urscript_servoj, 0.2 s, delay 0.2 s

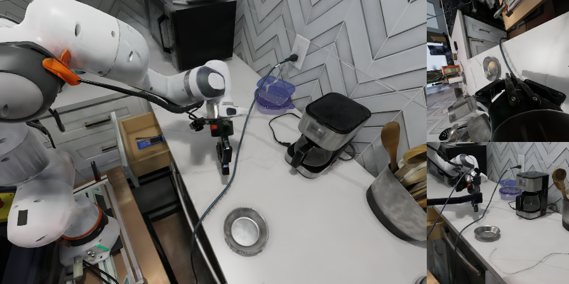R joints -12 4 16 -123 -41 98 42, 454 -139 83, -32 -65 -69, 23 65 -72, 4. Camera 229 -419 651, 35 55 -76, 84 -54 0
servoj([-0.2145, 0.0764, 0.2761, -2.1472, -0.7219, 1.7190, 0.7330])
rq_move(243)

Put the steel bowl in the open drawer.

servoj([-0.3682, 0.0758, 0.1705, -2.1210, -0.6170, 1.9080, 0.6393])
rq_move(183)
